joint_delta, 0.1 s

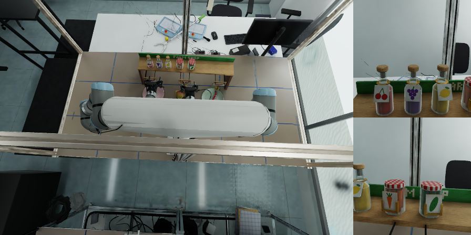R joints 8 -57 107 -70 20 62, 464 -47 307, 97 5 -22, 6 -100 2, 88. L joints -15 -97 -125 -122 -26 -60, 475 242 359, 97 -7 -21, -7 -100 0, 87. Camera -233 23 1540, 29 2 -96, 4 -100 -1

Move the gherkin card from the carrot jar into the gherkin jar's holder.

R435357661601464383499 L500500500500500500501
